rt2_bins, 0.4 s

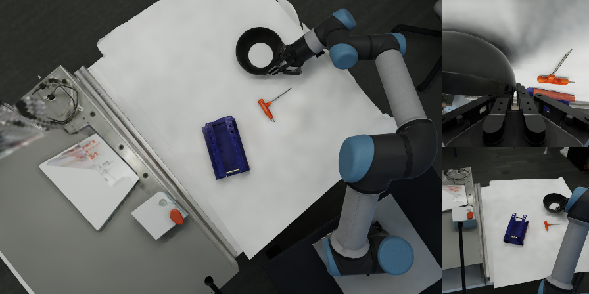R 705 -35 69, 6 79 -61, -100 0 -10, 5. Camera 424 363 1556, 10 -7 -99, -53 -85 0

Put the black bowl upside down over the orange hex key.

0 128 128 128 128 128 128 254
